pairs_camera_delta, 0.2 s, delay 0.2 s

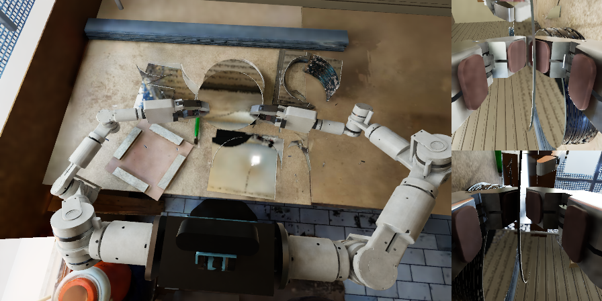R 119 -184 1075, -95 -23 19, -11 -33 -94, 16. L -81 -198 1076, 97 -12 21, -17 26 95, 15. Camera 1088, 1 -31 -95

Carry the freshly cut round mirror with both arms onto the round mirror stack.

R: position x=+6 y=-8 z=+16 rotation rx=-0.8 ry=+1.4 rz=+0.1 grip=-1 | L: position x=+7 y=-10 z=+16 rotation rx=-0.6 ry=-1.0 rz=+1.0 grip=-1
